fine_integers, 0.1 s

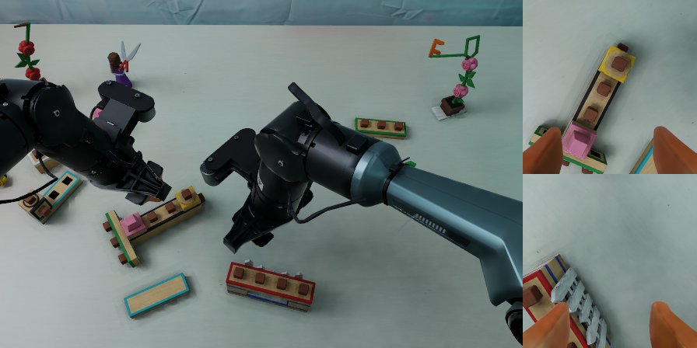R 231 -31 124, 2 7 -100, 71 -70 -4, 53. L 280 146 155, 16 -25 -96, -53 -84 13, 59. Camera -11 -3 706, 48 -3 -88, -2 -100 2
23078,-3091,12370,-28419,-11840,-684,5255,28007,14605,15542,28161,-7900,3277,5864

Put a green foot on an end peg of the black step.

25720,-3865,12456,-29336,-8592,-409,5342,28040,14295,12989,28221,-10678,1914,5327
